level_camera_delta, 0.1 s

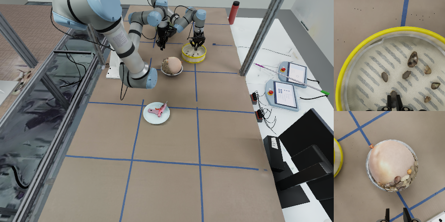R -32 784 1151, 0 100 0, -56 0 -83, 27. L 262 933 1352, 0 100 0, -100 0 -6, 12. Camera 995, 0 82 58, 100 0 0

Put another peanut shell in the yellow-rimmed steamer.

R500500500500500500501 L477501490500545500488
